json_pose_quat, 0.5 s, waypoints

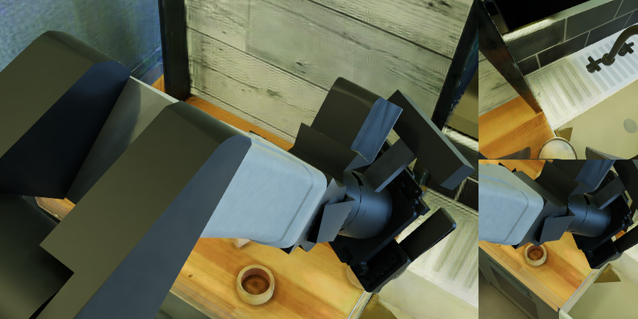R 373 -63 60, 61 -36 -71, -51 -86 0, 66. Camera 16 -131 633, 51 34 -79, 56 -83 0
{"arm": {"position": [0.373, -0.063, 0.060], "rotation": [0.100, 0.892, -0.243, 0.369], "gripper": 0.066}}

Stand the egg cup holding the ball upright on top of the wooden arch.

{"arm": {"position": [0.372, -0.062, 0.053], "rotation": [0.099, 0.894, -0.241, 0.364], "gripper": 0.065}}
